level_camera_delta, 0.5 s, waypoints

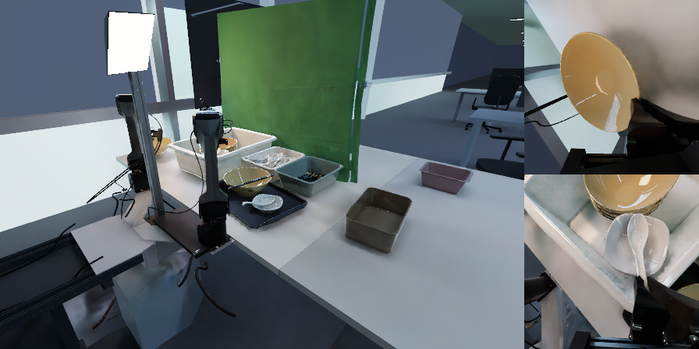R -235 404 1187, -4 89 45, 100 4 2, 13. L -673 477 1478, -10 85 52, 10 53 -84, 3. Camera 572, 0 40 91, 100 -1 0

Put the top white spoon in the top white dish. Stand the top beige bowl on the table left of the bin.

R500511499498499499487 L502509496498500498497
